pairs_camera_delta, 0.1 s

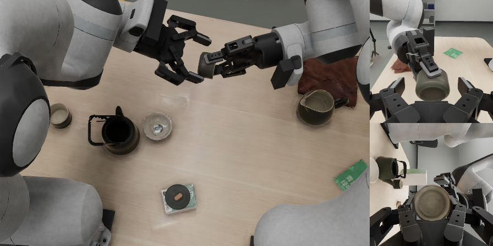R 57 -127 944, -96 26 -11, 1 -34 -94, 53. L 41 -136 930, 88 31 35, -19 92 -34, 85. Camera 1050, 0 -34 -94

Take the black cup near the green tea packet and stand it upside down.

R: position x=+0 y=-1 z=-2 rotation rx=+0.1 ry=+0.7 rz=-0.1 grip=-40 | L: position x=+1 y=+4 z=+7 rotation rx=+0.8 ry=-1.4 rz=+0.0
